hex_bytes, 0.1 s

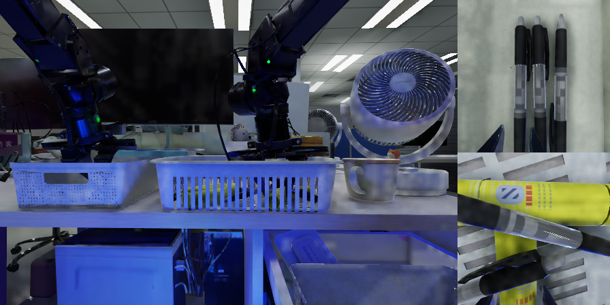R 86 85 448, 12 98 14, 93 -7 -35, 31. L -256 62 508, 1 89 45, 100 0 -2, 19. Camera 103, 0 2 100, 100 0 0

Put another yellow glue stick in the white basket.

7F28008087FD7EB803FE9869801725800800800C67
